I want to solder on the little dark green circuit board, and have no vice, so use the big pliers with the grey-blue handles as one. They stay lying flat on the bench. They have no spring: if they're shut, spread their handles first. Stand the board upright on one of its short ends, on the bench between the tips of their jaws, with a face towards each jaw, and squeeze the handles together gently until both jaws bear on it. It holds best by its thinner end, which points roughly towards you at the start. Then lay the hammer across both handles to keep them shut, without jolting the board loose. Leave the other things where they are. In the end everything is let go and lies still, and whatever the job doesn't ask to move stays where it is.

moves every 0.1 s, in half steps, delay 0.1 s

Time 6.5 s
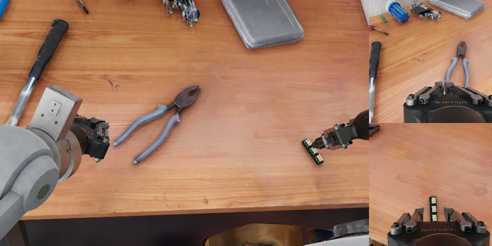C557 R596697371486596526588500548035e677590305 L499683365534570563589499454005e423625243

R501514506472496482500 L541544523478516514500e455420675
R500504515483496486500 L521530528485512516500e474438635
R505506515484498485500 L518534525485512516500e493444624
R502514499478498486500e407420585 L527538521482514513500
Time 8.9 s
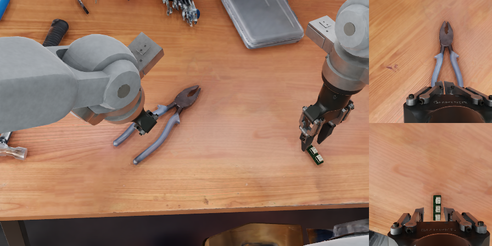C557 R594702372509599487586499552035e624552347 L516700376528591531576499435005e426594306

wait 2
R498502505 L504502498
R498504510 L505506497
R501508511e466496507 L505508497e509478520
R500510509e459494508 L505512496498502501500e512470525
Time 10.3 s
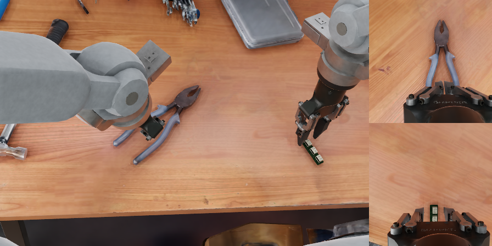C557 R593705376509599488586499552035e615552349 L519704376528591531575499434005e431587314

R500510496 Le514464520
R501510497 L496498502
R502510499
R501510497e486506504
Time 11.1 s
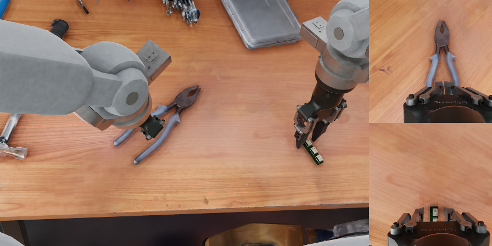C557 R594708376509599487586499552035e613553349 L519704376528591531575499434005e433581317

hold
hold
Le495510494
R502500495500500500472 L503504501499498498540
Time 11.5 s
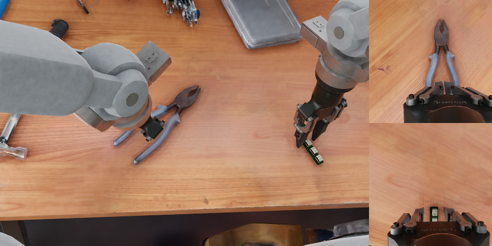C557 R594707376509599488586499552035e613553349 L519704375528591531575499434005e434581318

R503500492500500500472 L503510501499498498540e511490510
R505500491498502501481 L500514504500498500540e516484517
R506500493498502501492 L497508503500500500536
R505500496500500500492 L495504503500500500524
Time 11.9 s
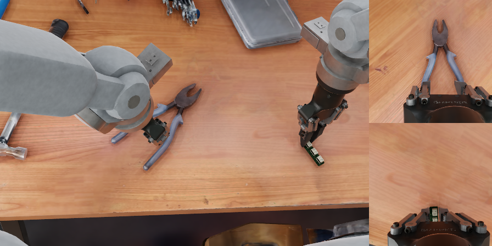C557 R594707375508599487586499551016e613553349 L520705375529591531576498435051e435580319

R501500497500500500492 L497502503500500500513
L497500503
L497500503
hold
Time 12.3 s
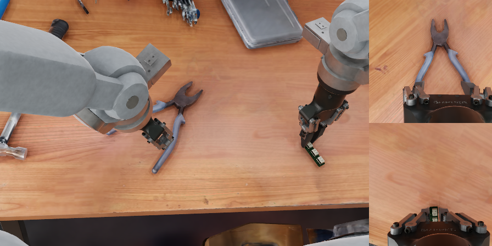C557 R594707375508599487586499551016e614552349 L520706375529591531576498435069e435580319

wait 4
R491478504511496510490 L500496500
R480456509525494521490 L500492500
R471444509530494526490 L500490500
R465446505527492525490 L502488499
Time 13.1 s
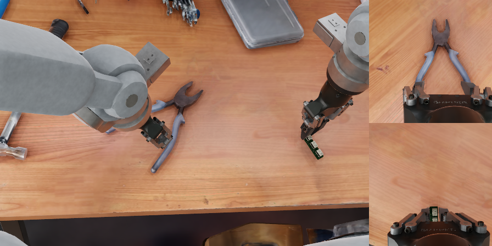C557 R591702378499600500585501553016e620547346 L519705376529591531576498435069e435580319

R458458510525492526490 L502490499e506478508
R453466517528494527490e563494475 L502490499e509476509
R447476518528494527490e560512481 L503490497
R439482519528494527490 L504492494
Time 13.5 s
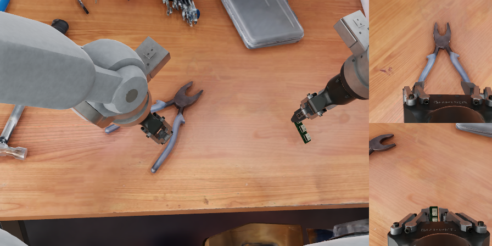C557 R582693382478595522581505559016e633543341 L519703376529591531576498435069e435577320

R436486523528492527490 L505492496
R435488521528492527490 L502492499
R436488523528492527490 L503492501e508482507
R435490521528492527490e526556504 L503492503e511480510
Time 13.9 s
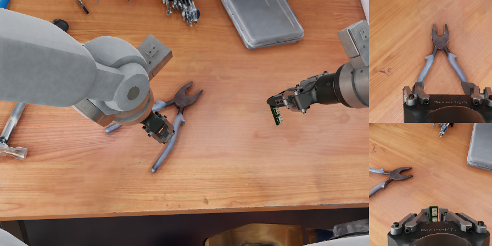C557 R570690388461584538577506564016e639548340 L519701376529591531576498435069e436576320

R438490524528494527490e524562504 L507494501
R440490528526496528490 L507496501500498500500
R439490530527494525490 L508498503
R439490530529492524490 L511498506
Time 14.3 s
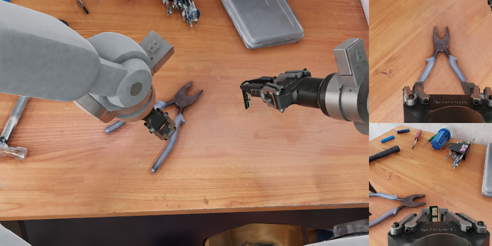C557 R556686394443563553571507570016e642562341 L520700377528591531577498436069e437573321

R440492528530492526490e512588503 L510498507500498500500
R448494526526494523490e522596494 L507500506e515492513
R474500521516500515490 L505502502e514490511
R476502520516498515490 L504500505
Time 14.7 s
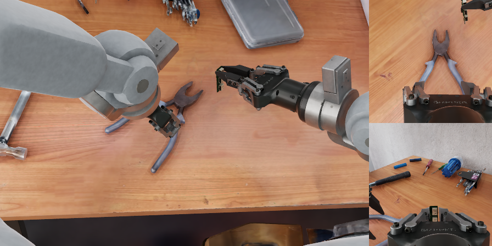C557 R545685398432544559567505574016e643577342 L522700378528591532577498437069e439573323

R471502518519496518490e509580487 L504502505500498500500
R473512513518496516490e515588480 L505500502
R492508512509500509490 L505500502
R500510509508500507490 L504500500
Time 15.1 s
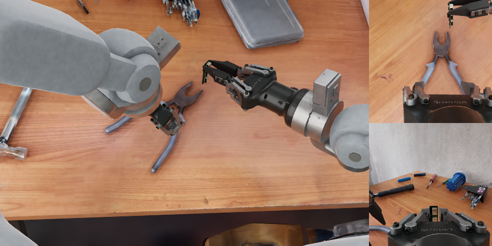C557 R541685400427531561565503576016e644588340 L522700379528591532578498437069e440572323

R499510507510498508490e514554478 L504500500
R498522501510498507490e520566471 L504502500e510492508
R504518505508500507490 L505502502e513490509
R503512505508500507490 L501500502501498502500
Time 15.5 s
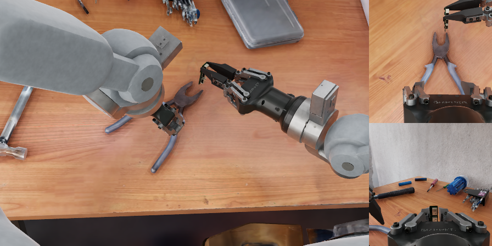C557 R540687401425523562564502577016e646597336 L523700379528591532578498438069e441572324

R499514503508498507490e507550477 L501500502
R496514500508498507490e510556469 L503500501
R504512505
R504504505
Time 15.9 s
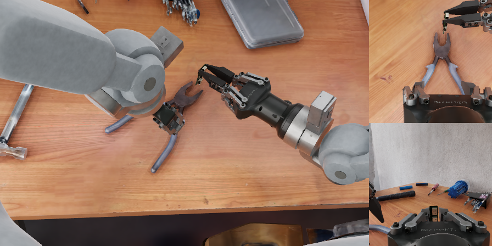C557 R540689401423516562563501578016e647605333 L523700380527591532579499438069e442571325

R500498504
hold
hold
hold
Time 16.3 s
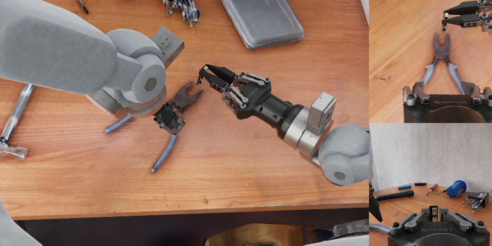C557 R540689402423515562563501578016e647607332 L523700380527591532579499438069e442571325

hold
hold
R497504499 L501504502500502500532
R496506500500502500490 L502510504500502500532
R496508500e511526480 L500512504500502500523
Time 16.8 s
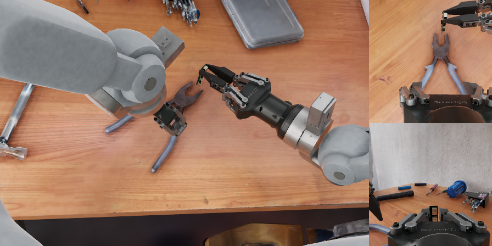C557 R540690402424515563563501577016e647608331 L523700380527591532578499438094e442572325

R497510499e515532471 L500514500500502500507
R505514502 L497514499
R506514504 L498514496
R501512502e509526476 L498516496
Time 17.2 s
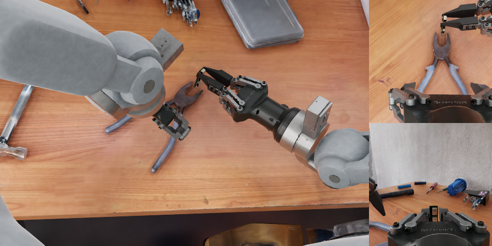C557 R540692402424515563564501577016e649612328 L523702381528590532578499437101e443573325

R500512500e513532470 L501516497
R505510502 L499514498
R506508504 L499514498
R503508501e508522479 L499516498
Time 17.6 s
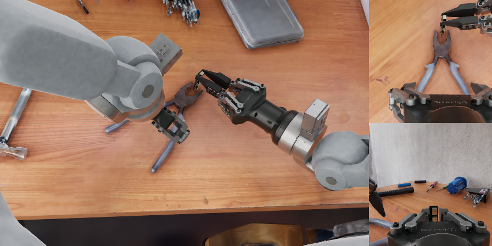C557 R539694402424515563564501577016e650616324 L523705381528590532578499437101e443574326

R500506500e510526473 L499512498
R505506502 L499504498
R506506504
R503508501
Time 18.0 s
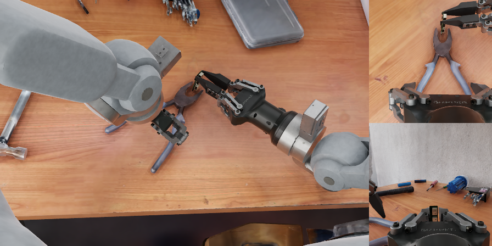C557 R539695402424515563564501577016e650620321 L523706381528591532578499437101e444575326

R500510500e504522476
R499508498e505522478
R500500500500500500490 L500500500
R500500500500500500490
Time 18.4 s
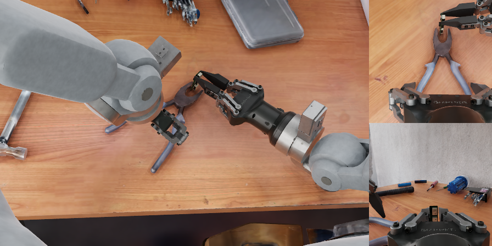C557 R539695402423514563563501577016e650622319 L523706381528591532578499437101e444575326

hold
hold
L499500498500500500495
L501500497500502500495
L501500497500502500492
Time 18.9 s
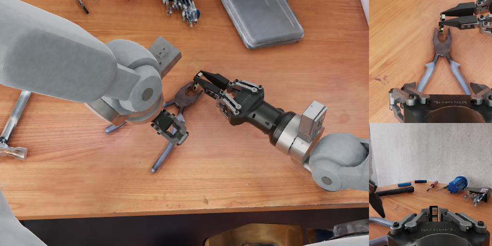C557 R539695402423514563563501577016e650623319 L523706380528591532577499437097e444575326

L499502498498500501492
L497502499498500501492
L500500500500500500492
L500500500500500500492
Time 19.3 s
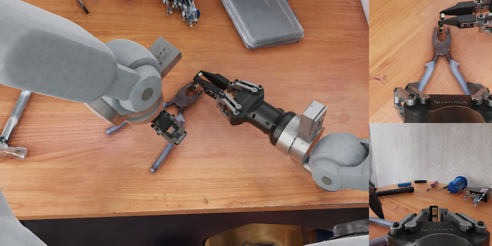C557 R539695402423514563563501577016e650623319 L523707380528591532577499437089e444575326

L500500500500500500492
L500500500500500500492
L500500500500500500492
L499500498500500500492
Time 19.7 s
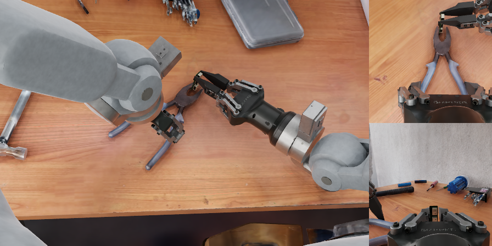C557 R539695402423514563563501577016e650623319 L523706380528591532577499436080e444575326

L500500500500500500492
L500500500500500500492
L500500500500500500495
L500500500500500500514
